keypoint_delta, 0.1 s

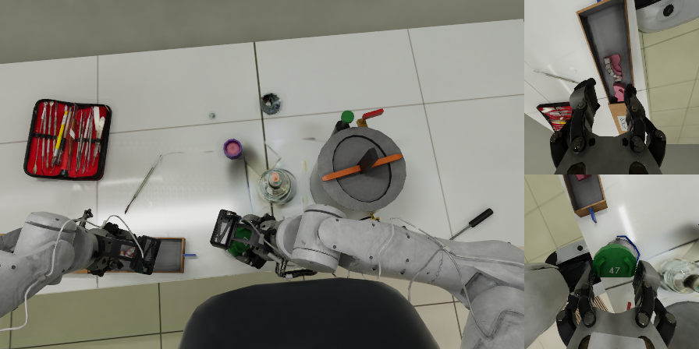R -37 908 92, -56 83 7, 26 10 96, 74. L -299 900 72, 17 98 6, -23 10 -97, 45. Camera 993, 0 97 26, 100 0 0

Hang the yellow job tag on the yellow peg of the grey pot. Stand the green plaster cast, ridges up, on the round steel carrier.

R479499506536521507526512488 L489510499474500491464506502
